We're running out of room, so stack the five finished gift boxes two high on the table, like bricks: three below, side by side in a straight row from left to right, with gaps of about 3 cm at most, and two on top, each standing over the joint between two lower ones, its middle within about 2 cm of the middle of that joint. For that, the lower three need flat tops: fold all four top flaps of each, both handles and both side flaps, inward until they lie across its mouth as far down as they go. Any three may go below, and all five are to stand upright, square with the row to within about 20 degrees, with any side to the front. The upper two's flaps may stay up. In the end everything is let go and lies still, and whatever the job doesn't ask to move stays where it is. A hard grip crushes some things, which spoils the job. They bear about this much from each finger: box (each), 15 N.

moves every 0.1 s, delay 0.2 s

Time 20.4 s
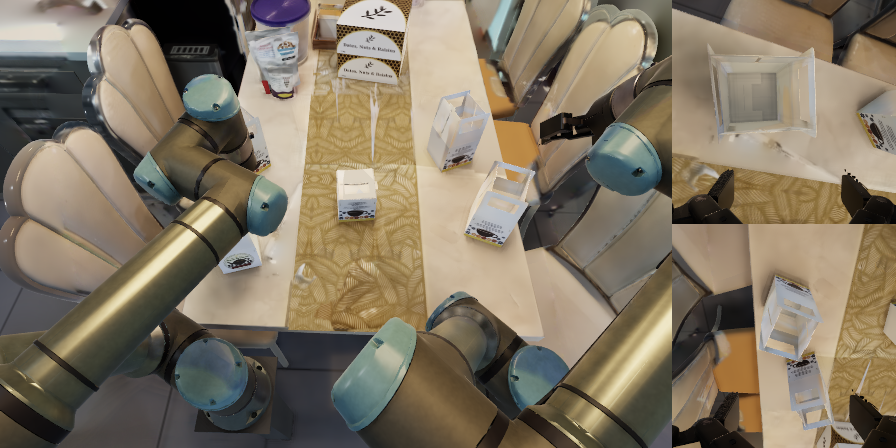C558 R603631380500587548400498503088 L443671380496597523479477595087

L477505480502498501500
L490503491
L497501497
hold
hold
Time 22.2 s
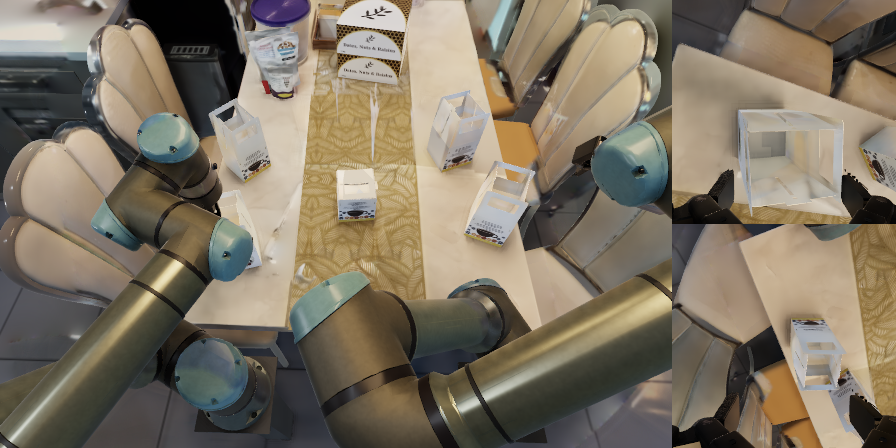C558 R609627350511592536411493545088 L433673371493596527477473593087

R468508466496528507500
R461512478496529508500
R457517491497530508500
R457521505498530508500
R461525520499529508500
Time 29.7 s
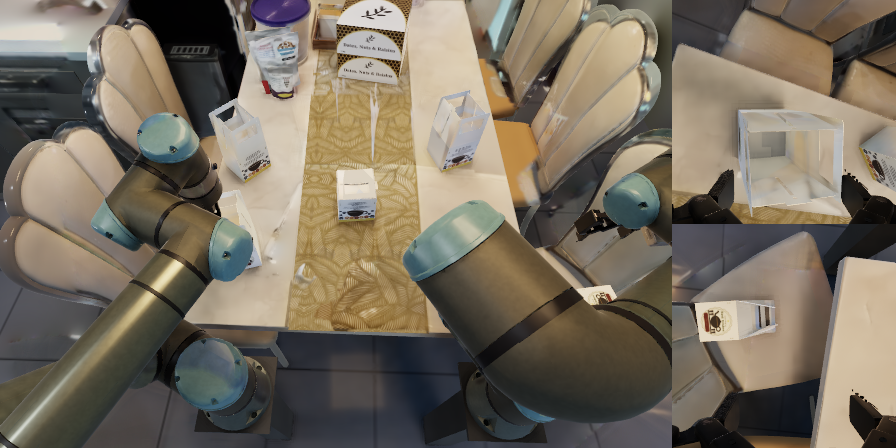C558 R641687360502600508400503492088 L433673371493596527477473593087

R504510492497499501500
hold
hold
hold
hold
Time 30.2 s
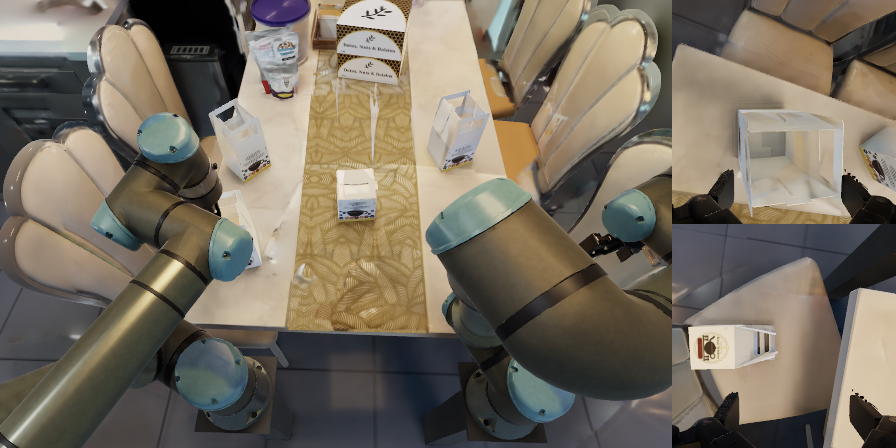C558 R645698352500600500401500489088 L433673371493596527477473593087

R502503501
R507512503
R515525505
R521539506
R524550506
R524559505
R523567503
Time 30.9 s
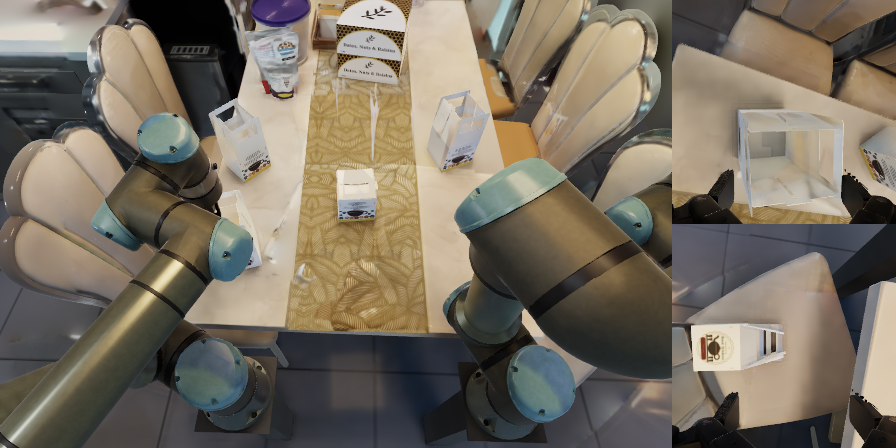C558 R652710354500600500401500489088 L433673371493596527477473593087

R519569500
R513570497500499500500
R507567494
R502562492
R499554491
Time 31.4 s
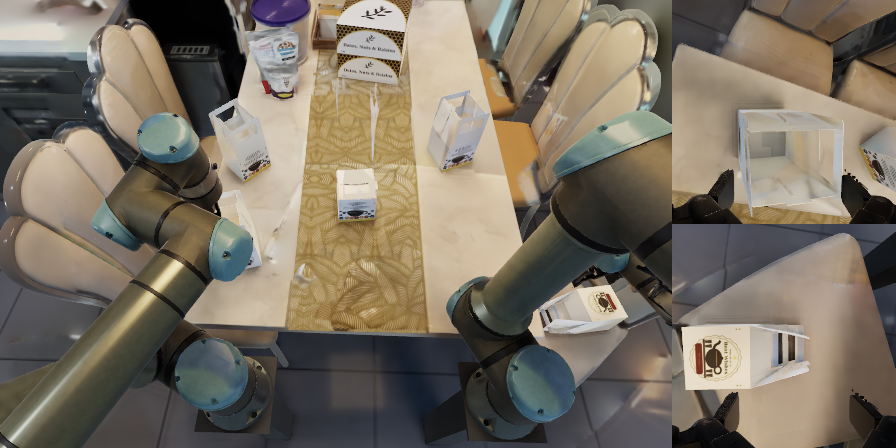C558 R660740354500600500401500489088 L433673371493596527477473593087

R496545491
R496533493
R496521495
R498509498
R499503499
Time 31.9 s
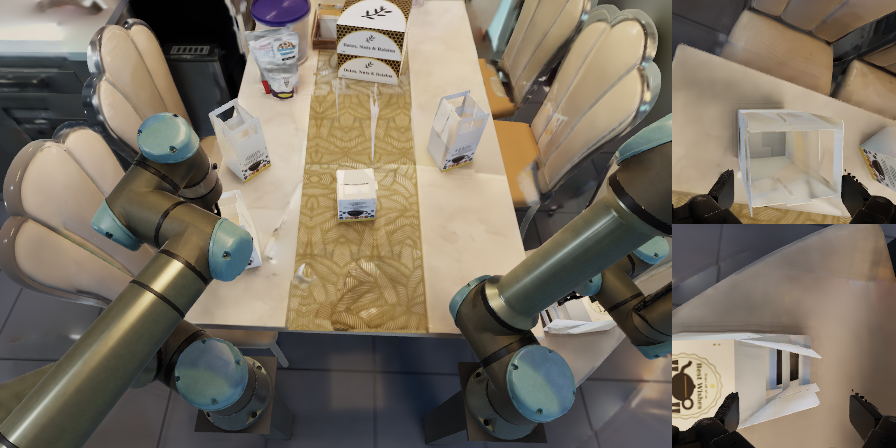C558 R659759350500600500401500489088 L433673371493596527477473593087

hold
hold
hold
R499506500500499500460
R499512500500500500460
R499517500500500500460
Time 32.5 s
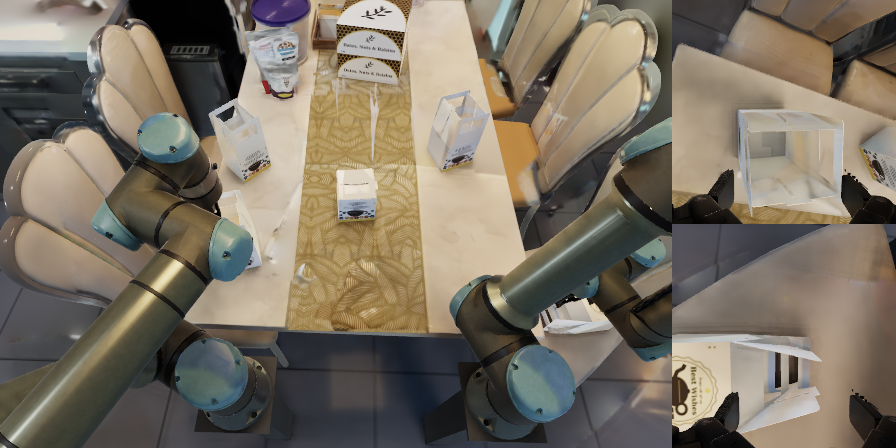C558 R658760350500600500401500488087 L433673371493596527477473593087

R500517500500500499460
R500516501500500499470
R500516500500500499479
R499515500500500500489
R500511500
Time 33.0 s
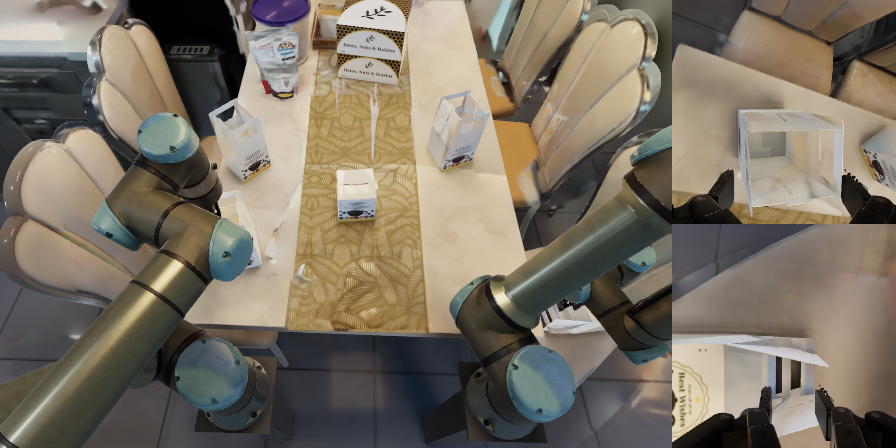C558 R658767350501600500401501488027 L433673371493596527477473593087

R500509500
R500508500
R500510500
R500509501
R500509501
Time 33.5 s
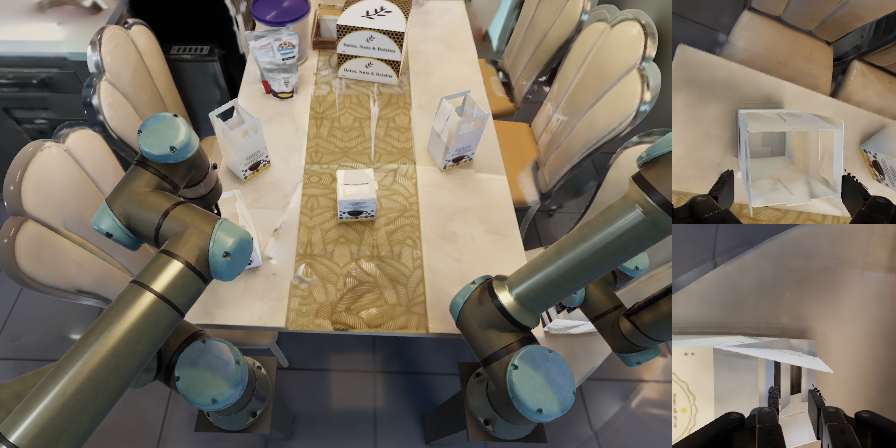C558 R658772350501600500401501488027 L433673371493596527477473593087

R500507500
R500507500
R500506500
R500506500
R500505500
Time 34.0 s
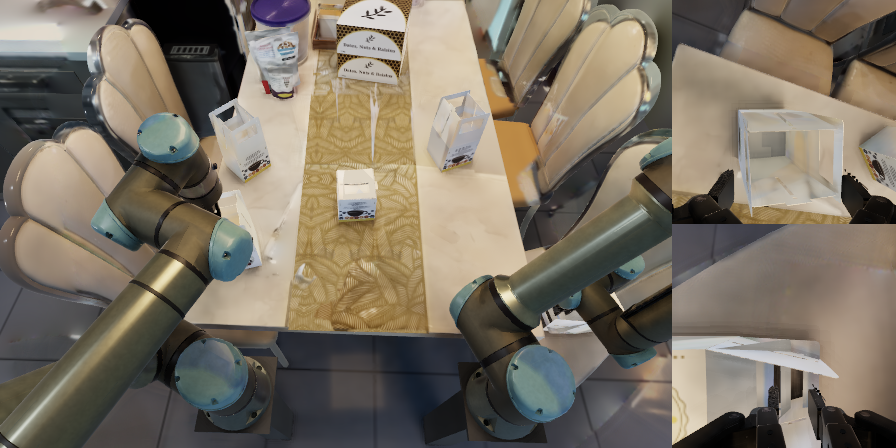C558 R658775350501600500401501488027 L433673371493596527477473593087

R500504501
R500504501
R500503500
R500504500
R500503500
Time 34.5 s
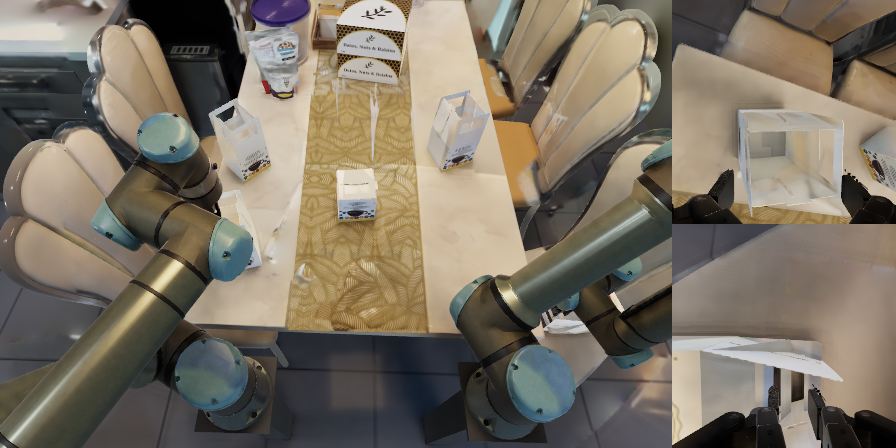C558 R658777350501600500401501488027 L433673371493596527477473593087

R500503500
R500502500
R500503500
R500503500
R500503500
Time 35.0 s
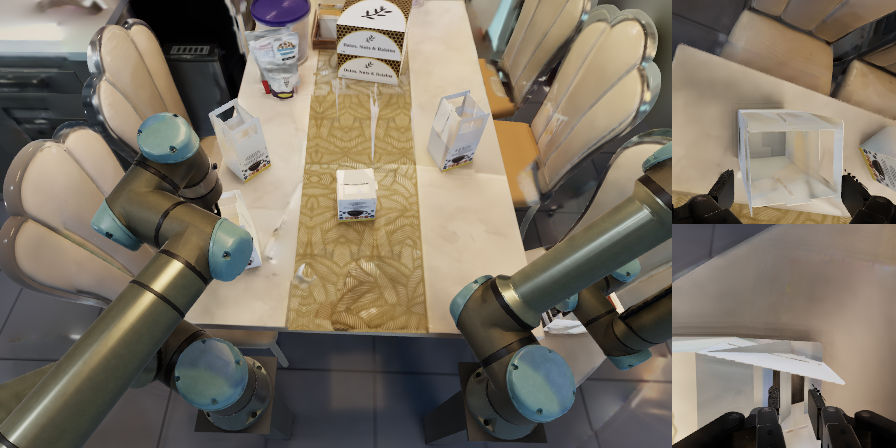C558 R658779350501600500401501488027 L433673371493596527477473593087

R500503501
R501503501500500499500
R500503501
hold
hold
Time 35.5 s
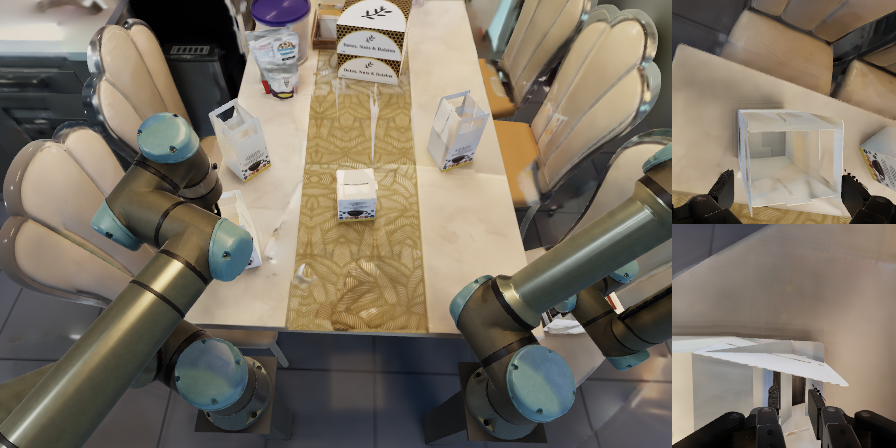C558 R658780350502600500401502488027 L433673371493596527477473593087

hold
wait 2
R500506499500500499500
R501512498501501497500
R500516498501501496500
R500514499
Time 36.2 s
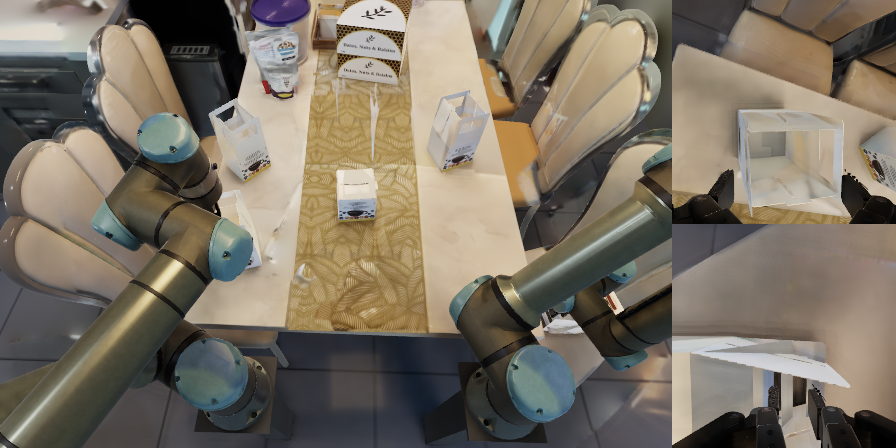C558 R658782350503600500401503488027 L433673371493596527477473593087

R500511499
R500509500
R500507500
R501504500
R501502500
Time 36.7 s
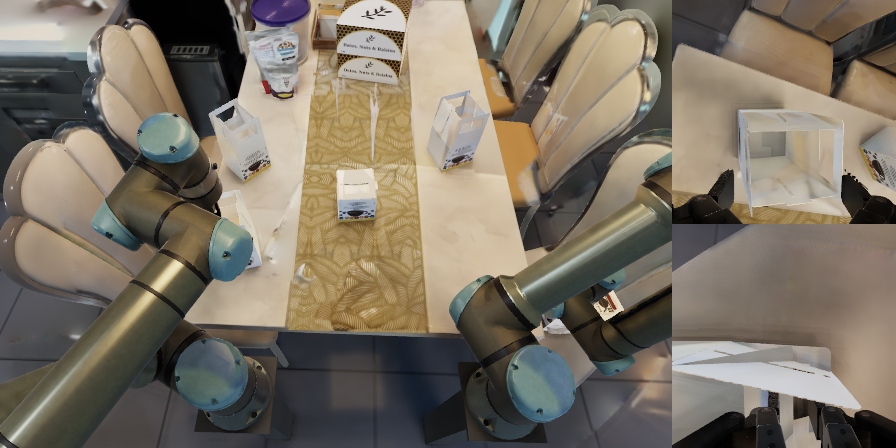C558 R658787350505600501401505489027 L433673371493596527477473593087

hold
R500501500
R498500500500500501500
R496500499
R494499499500500502500
R494498499
R492495499500500502500
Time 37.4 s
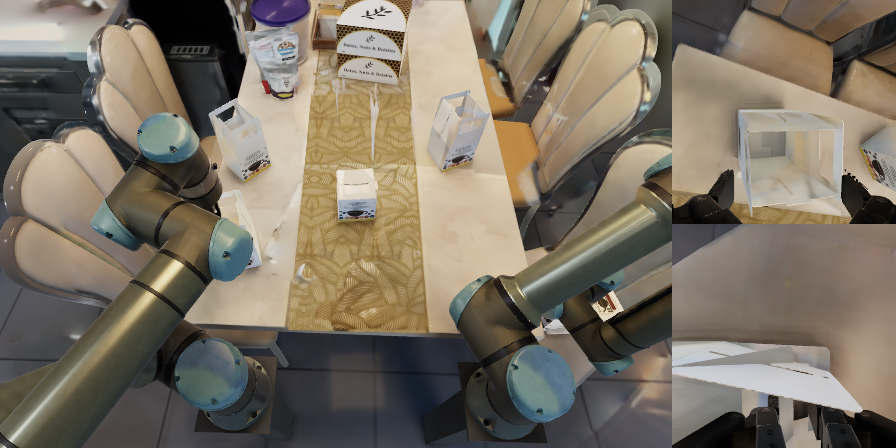C558 R657788350504600501401504489027 L433673371493596527477473593087

R490492499499500502500
R488488499499500503500
R488488499
R490489498500500502500
R491489499
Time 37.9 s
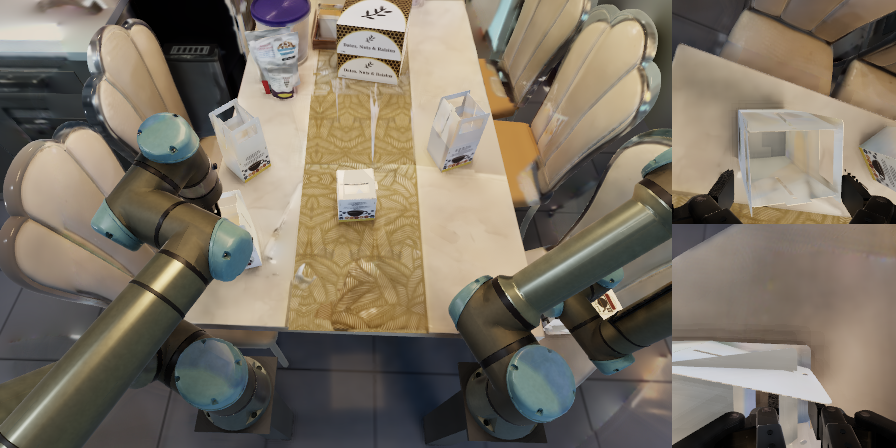C558 R652784349501600500401501489027 L433673371493596527477473593087

R491488499
R493490499
R496495500
hold
hold
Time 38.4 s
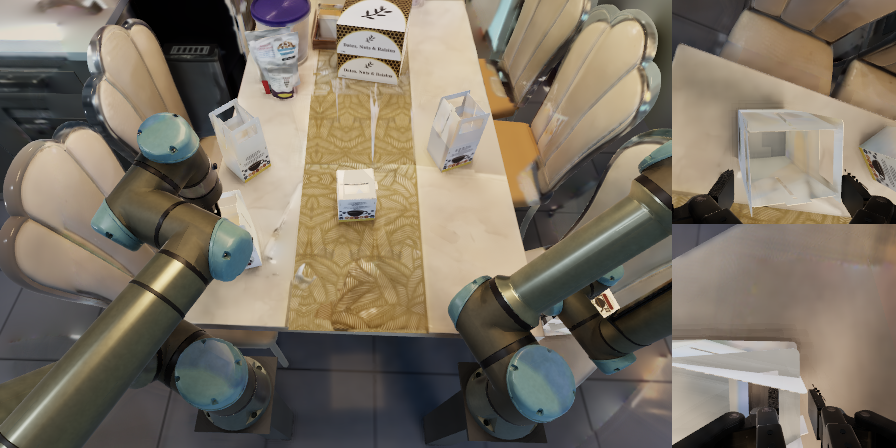C558 R649780349500600500401500489027 L433673371493596527477473593087

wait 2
R499498505
R497497510
R497496515
R497497516500502500500
R498498514
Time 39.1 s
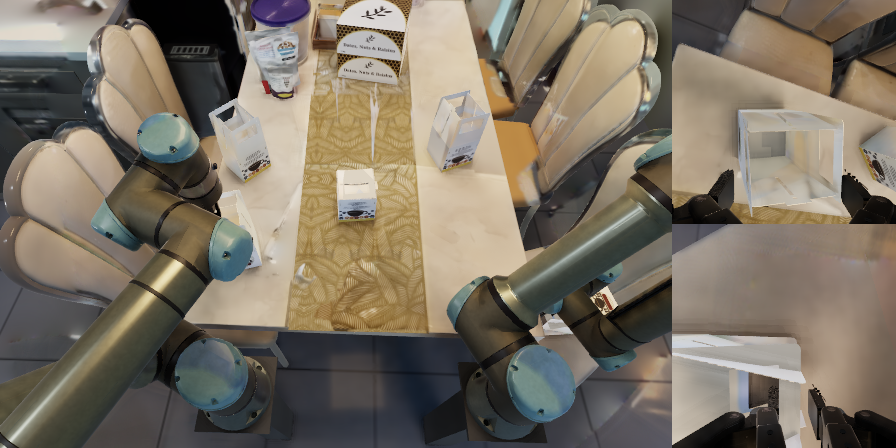C558 R648779352500600500401500489027 L433673371493596527477473593087

R498499514500505500500
R498499515500508500500
R498499516500509499500
R498499515500510499500
R498500515500509500500
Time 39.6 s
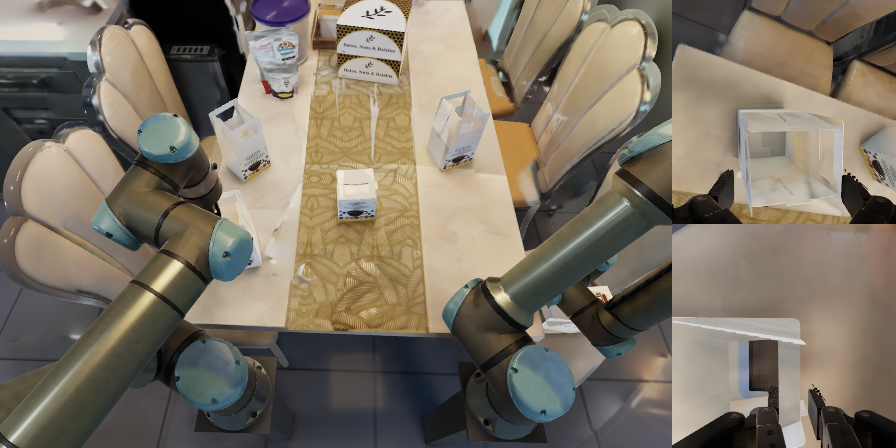C558 R647779358500600500400500498027 L433673371493596527477473593087

R498500515500510500500
R498499515500509500500
R498499513500509500500
R499499512500508500500
R498500511500507500500
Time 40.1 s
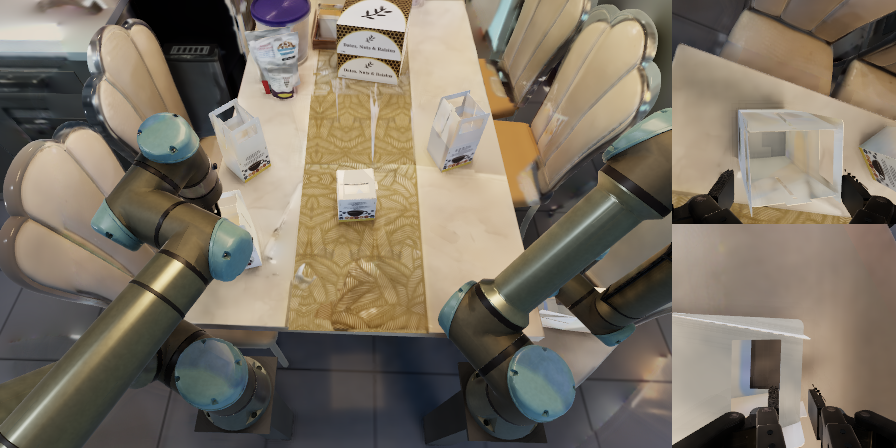C558 R646779365500600500401500513027 L433673371493596527477473593087

R499499510500506500500
R499500509500506500500
R499499508500506500500
R499500506501505499500
R499500505500504500500
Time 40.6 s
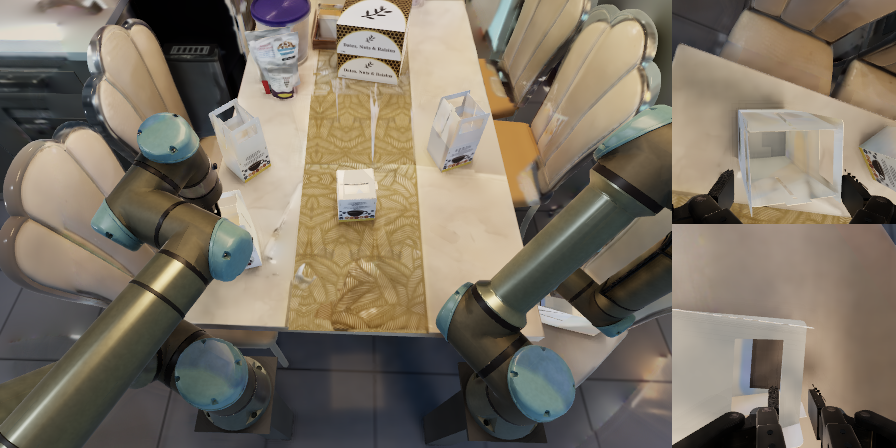C558 R645778369500600500403500523027 L433673371493596527477473593087

R500500505500503500500
R498501505500503500500
R499500505500503500500
R500500505500503500500
R499500504500503500500
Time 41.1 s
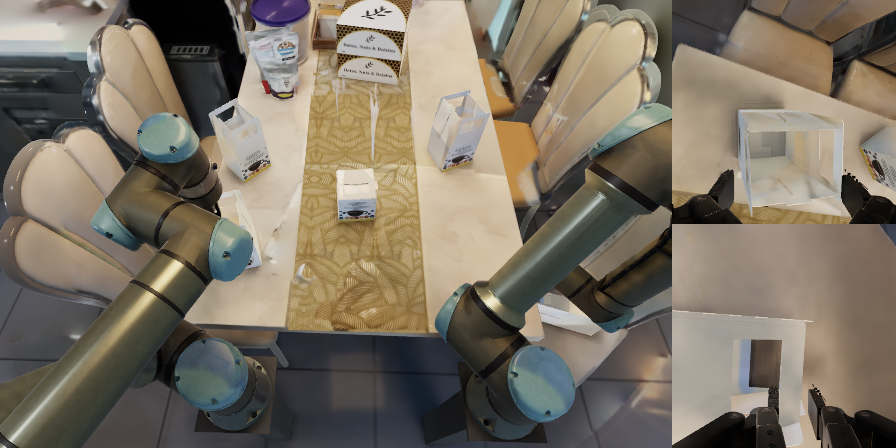C558 R645778371500600500404500528027 L433673371493596527477473593087

R500499504
R500500503500502500500
R500500503500502500500
R500500503
R499500503500502500500
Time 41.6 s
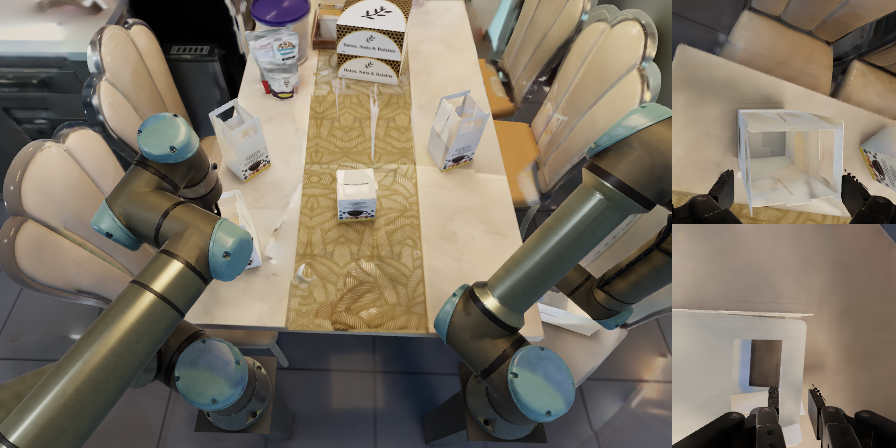C558 R645778373500600500405500532027 L433673371493596527477473593087

R500500503500502500500
R500500503500503500500
R500500503
R500500503500502500500
R499500503
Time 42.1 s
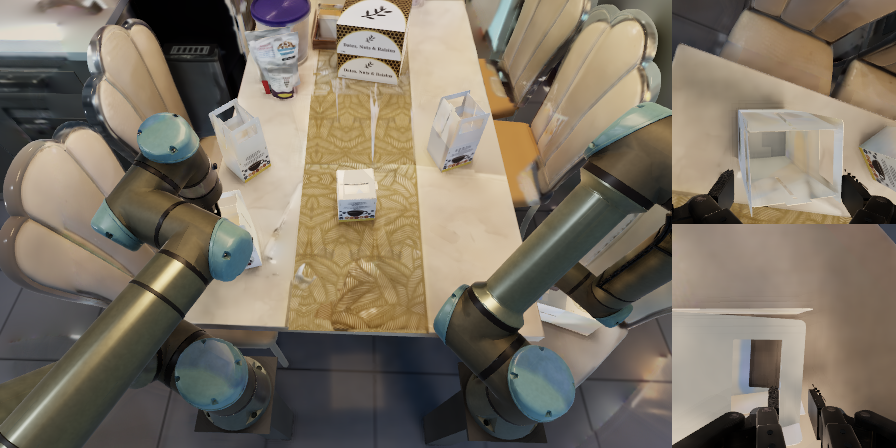C558 R645778374500600500406500535027 L433673371493596527477473593087

R499500503500502500500
R500500502
hold
hold
hold
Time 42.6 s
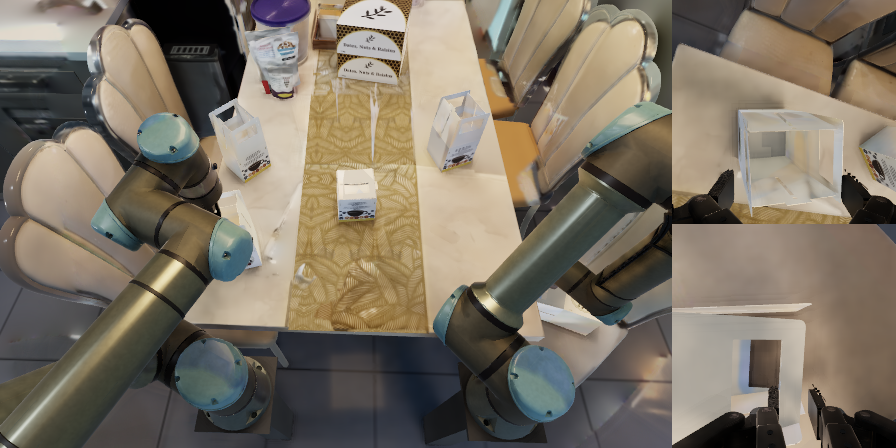C558 R644778375500600500407500537027 L433673371493596527477473593087

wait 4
R501500500500502500500
R502500499500504500500
R500502494500505500500
R497503490500504500500
R494504487500503500500
R495504489500503500500
R496503491
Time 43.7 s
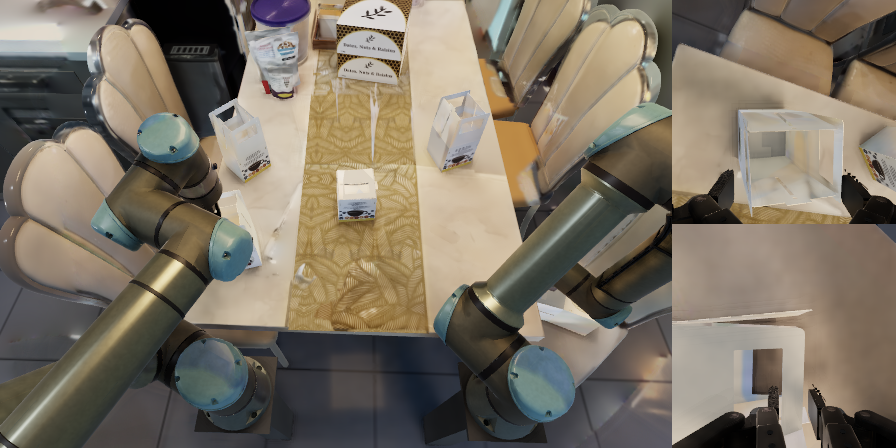C558 R644779373500600500409500542027 L433673371493596527477473593087

R495502497500501502500
R493500500501500504500
R493497502503500508500
R496492502505501510500
R498490502505502511500
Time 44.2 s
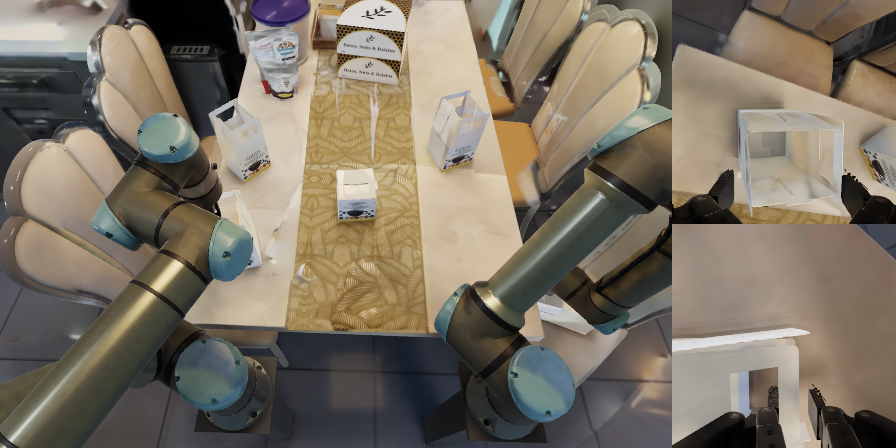C558 R641780371496600502410496543027 L433673371493596527477473593087

R498490502505502511500
R498490502506501513500
R497489502507501515500
R498488503508501516500
R497488502508501516500
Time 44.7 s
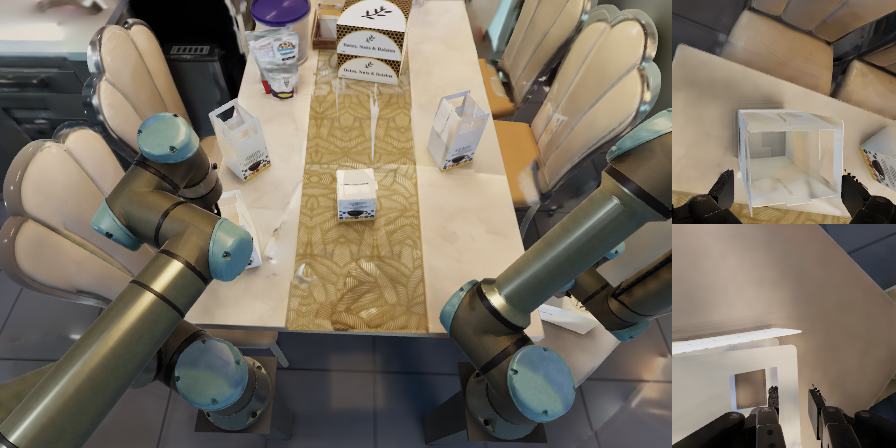C558 R640776372477597512414474544027 L433673371493596527477473593087

R499492501505501510500
R499496501502500504500
hold
hold
hold
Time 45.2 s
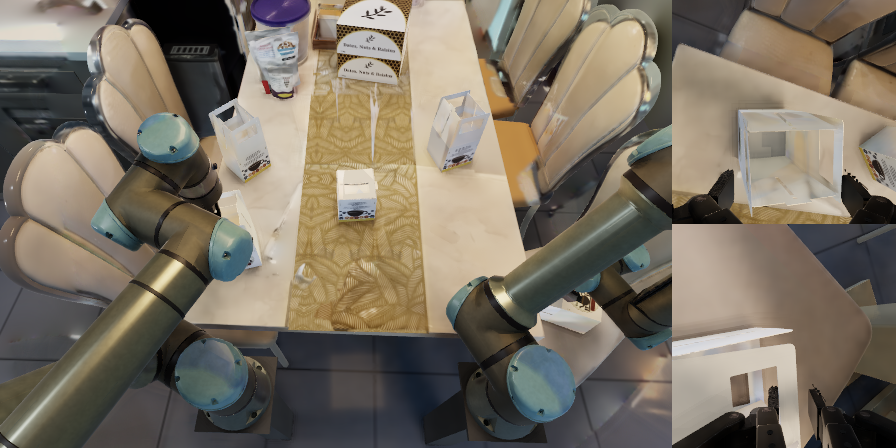C558 R639773372464591519419459543027 L433673371493596527477473593087

hold
R500495501502501504500
R500491502504502508500
R500488502506502511500
R499489503506502511500
R499487502507504513500
R500484502507506514500
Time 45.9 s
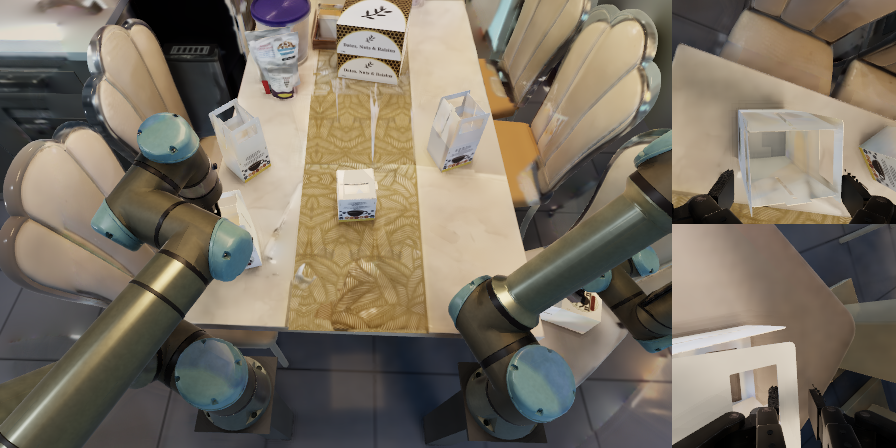C558 R639769373455586525425448541027 L433673371493596527477473593087

R501488501505505510500
R502488501504504507500
R502487500504504506500
R502485500505505508500
R503485500505505508500
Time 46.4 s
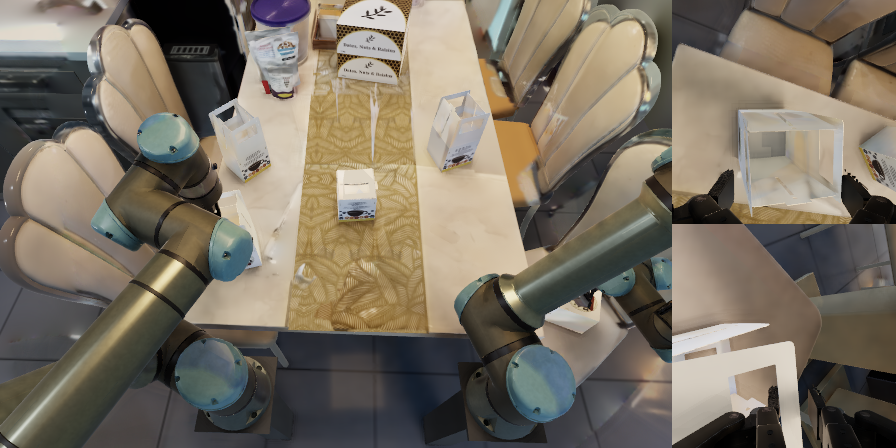C558 R639764373445575536437434541027 L433673371493596527477473593087

R504485499505505509500
R504486499505504507500
R504487498506504508500
R504486498506505508500
R506485498506506509500
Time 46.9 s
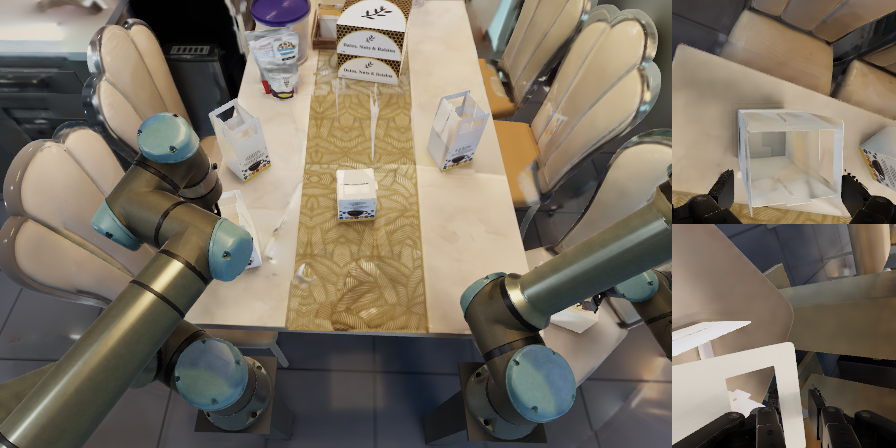C558 R641757373439565546448424539027 L433673371493596527477473593087

R503491499504504506500
R502497500502501502500
hold
hold
hold
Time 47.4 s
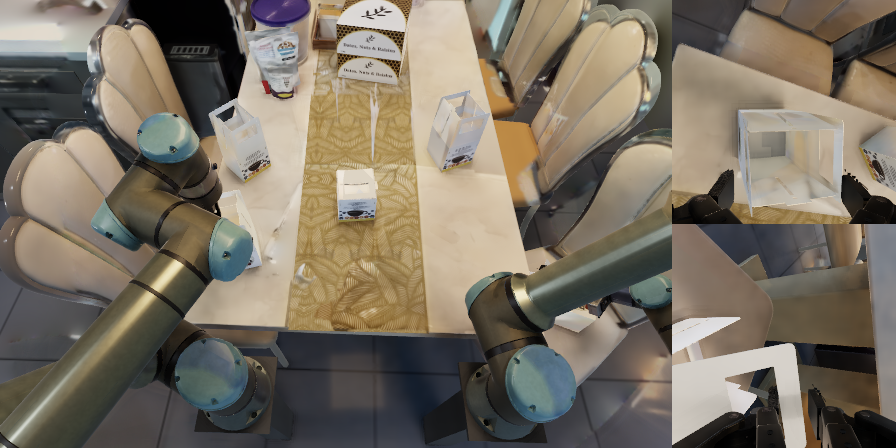C558 R642754373437557552455418536027 L433673371493596527477473593087

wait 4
R501501499
R502502499
R497505501
R491507503
R489507503
R494503502
R498500501
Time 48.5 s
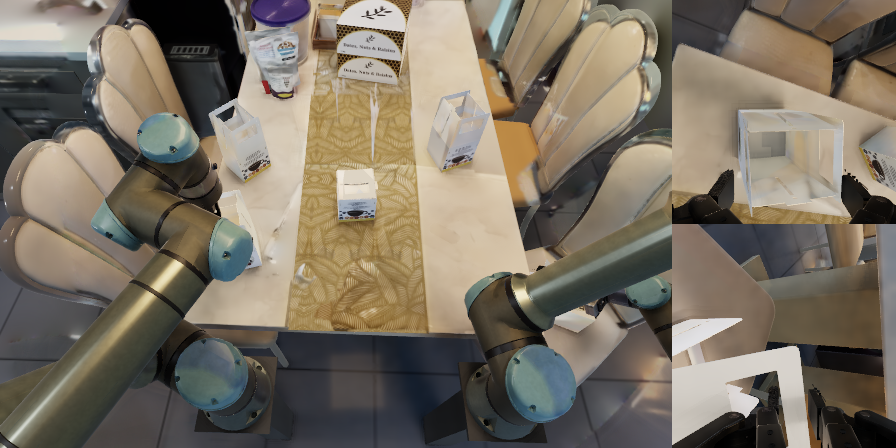C558 R640756373437557552456418536027 L433673371493596527477473593087

R500497501500501501500
R502496502501501502500
R505491501505503506500
R509487499508504509500
R509486498509505511500
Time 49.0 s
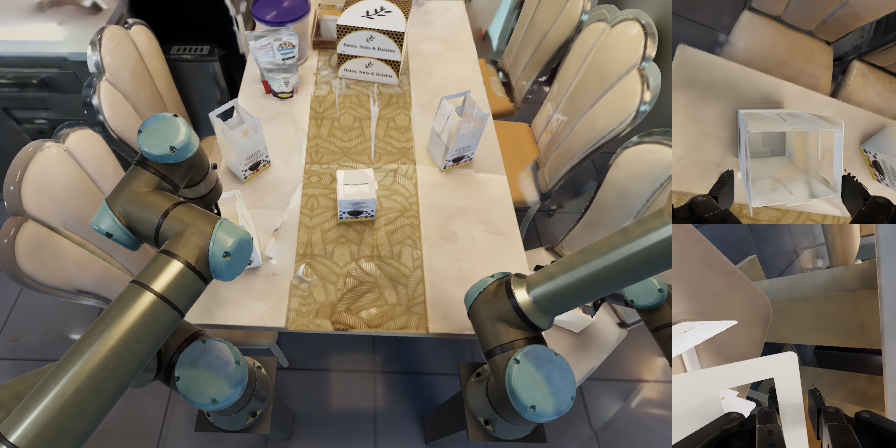C558 R640755374436555554458416536027 L433673371493596527477473593087

R510487498510504511500
R510488498511504512500
R511487496511504512500
R511487496511505512500
R510487496510504511500
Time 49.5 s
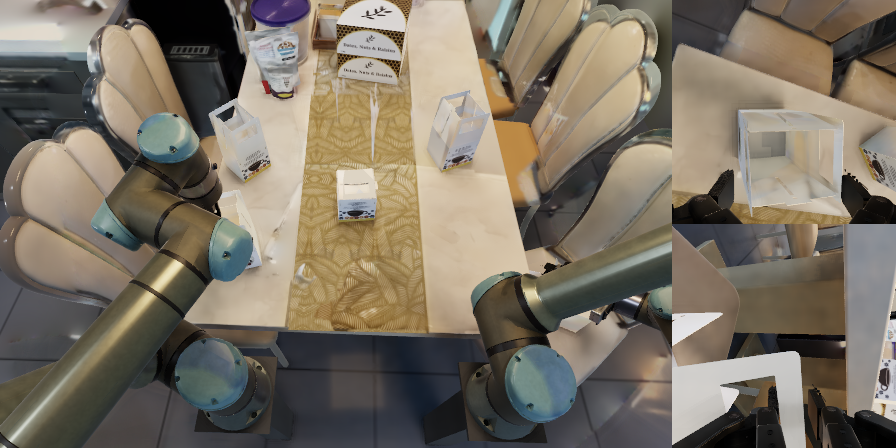C558 R645749373432533566476406523027 L433673371493596527477473593087

R510489497509503509500
R510488496508502509500
R511488496509503509500
R509489496508503508500
R508489497507502506500
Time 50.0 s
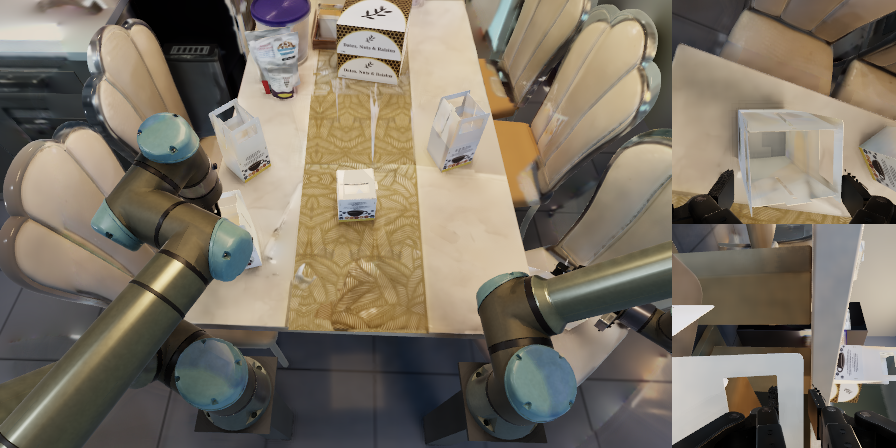C558 R649743371432512573492401509027 L433673371493596527477473593087

R508488496506502506500
R510486496507503507500
R509486496507503507500
R506490498505502504500
R506490499504503503500
